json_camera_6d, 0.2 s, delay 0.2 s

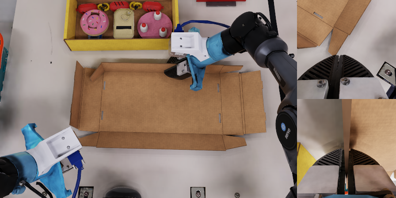R 59 -81 715, -61 24 75, -3 95 -32, 3. L -179 123 607, 29 1 96, 51 84 -16, 0. Camera 834, -1 -27 -96
{"right": {"position": [0.059, -0.081, 0.715], "rotation": [0.789, 0.213, 0.576, -0.025, 0.948, -0.317], "gripper": 0.003}, "left": {"position": [-0.179, 0.123, 0.607], "rotation": [0.808, -0.538, -0.242, 0.513, 0.843, -0.162], "gripper": 0.000}}

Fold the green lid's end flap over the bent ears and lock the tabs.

{"right": {"position": [0.055, -0.087, 0.717], "rotation": [0.789, 0.180, 0.587, -0.005, 0.958, -0.286], "gripper": 0.000}, "left": {"position": [-0.180, 0.125, 0.609], "rotation": [0.804, -0.545, -0.237, 0.518, 0.838, -0.169], "gripper": 0.000}}
